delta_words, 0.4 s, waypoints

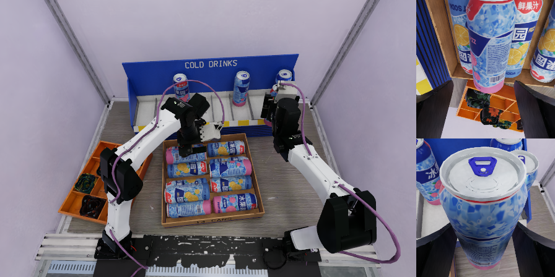R 251 612 561, 15 17 97, 99 -6 -14, 65. L -100 719 448, 11 98 14, 11 13 -98, 79. Camera 892, -1 83 56, 100 2 0

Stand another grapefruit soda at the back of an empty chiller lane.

R left 2 down 8 near 1 tipnear 1 ccw 1 close 41 L left 2 up 2 near 1 tipaway 0 open 1
